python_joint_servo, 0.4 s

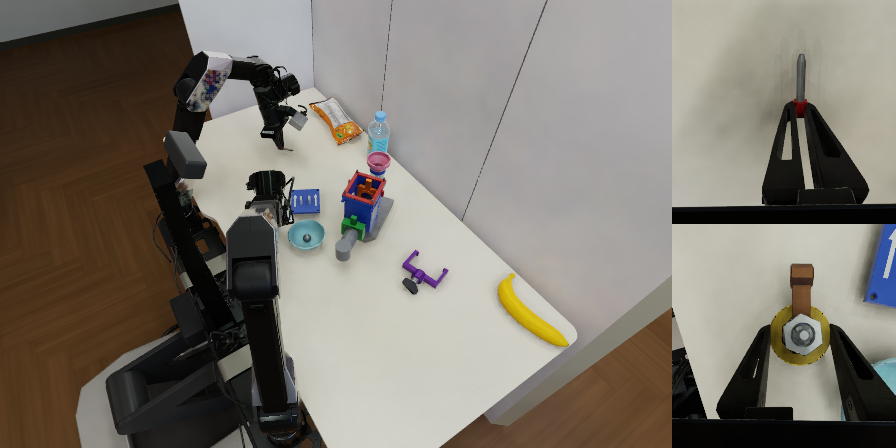R joints 61 115 -75 12 8 -8, 190 89 48, 17 60 -78, 96 -28 0, 47. L joints 7 120 -94 61 -7 56, 352 352 42, 9 -12 -99, -76 -65 1, 9. Camera -15 -563 831, 34 54 -77, 85 -53 0
right.servo_j([1.059, 2.012, -1.315, 0.216, 0.144, -0.138])
right.gripper.move(0.047)
left.servo_j([0.114, 2.097, -1.636, 1.063, -0.129, 0.977])
left.gripper.move(0.009)

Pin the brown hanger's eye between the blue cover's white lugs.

right.servo_j([0.961, 2.085, -1.596, 0.439, 0.119, -0.120])
right.gripper.move(0.003)
left.servo_j([0.020, 2.012, -1.572, 1.086, -0.257, 0.795])
left.gripper.move(0.000)
